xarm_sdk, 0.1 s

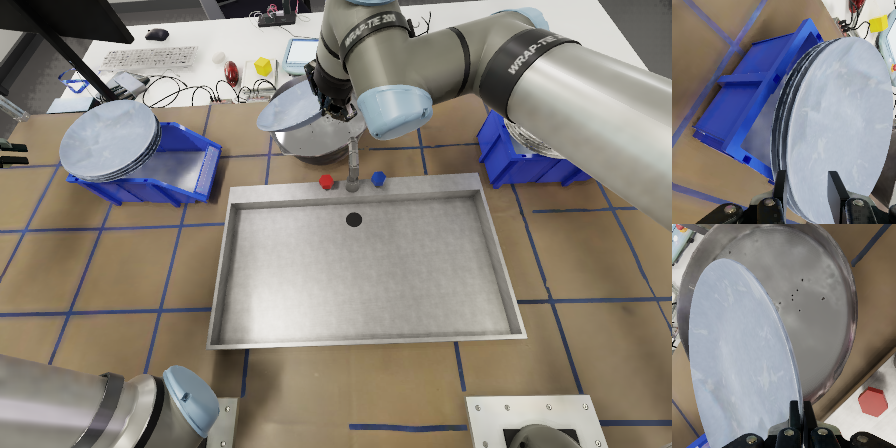R 681 28 272, 37 23 -90, -68 -59 -43, 5. L 626 714 249, 44 -55 -71, 42 -57 70, 31. Camera 227 -10 687, 41 4 -91, -2 -100 -6
right.set_servo_cartesian([681.4, 27.9, 271.5, -154.6, -3.4, -50.7])
right.set_gripper_position(45)
left.set_servo_cartesian([625.6, 713.6, 248.5, 135.4, -1.0, 37.4])
left.set_gripper_position(301)

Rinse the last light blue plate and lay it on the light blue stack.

right.set_servo_cartesian([711.3, 4.0, 276.0, -156.9, -2.3, -53.2])
right.set_gripper_position(0)
left.set_servo_cartesian([625.5, 713.8, 248.5, 135.4, -1.1, 37.4])
left.set_gripper_position(306)
